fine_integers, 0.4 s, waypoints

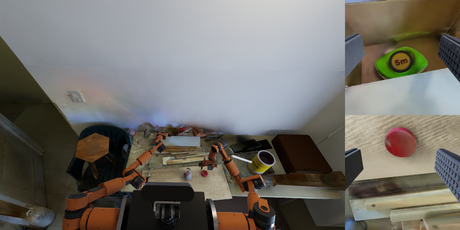R 409 -281 123, 0 -1 -100, 1 100 -1, 71. L 775 63 82, 72 -16 -67, -22 -98 0, 71. Camera -80 -14 1319, 66 1 -75, 3 -100 1
40853,-28092,12288,153,31389,-181,7052,77515,6339,8212,27795,-3060,12260,7068

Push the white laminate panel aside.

40859,-28108,12283,146,31388,-184,7256,77239,6282,5900,27809,-3066,12185,7229
